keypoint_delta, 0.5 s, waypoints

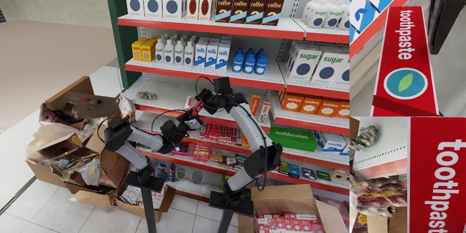R 133 522 824, -43 51 75, 68 73 -11, 70. L 101 578 822, 54 -38 75, 69 71 -14, 30. Camera 914, 0 60 80, 100 0 0

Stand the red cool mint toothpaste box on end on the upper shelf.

R492524512510520500505506493 L500500500493495503503505500
